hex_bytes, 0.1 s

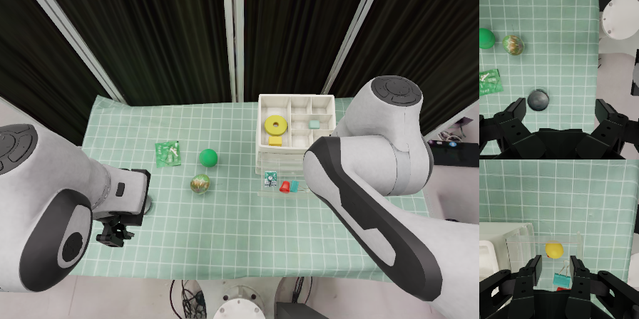R 221 640 228, 0 100 -3, -1 -3 -100, 36. L -238 565 110, 2 100 -1, -4 -1 -100, 85. Camera 869, -1 92 38, 100 1 0

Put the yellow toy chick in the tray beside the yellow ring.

7F87F284E800800800940800800800800800800003
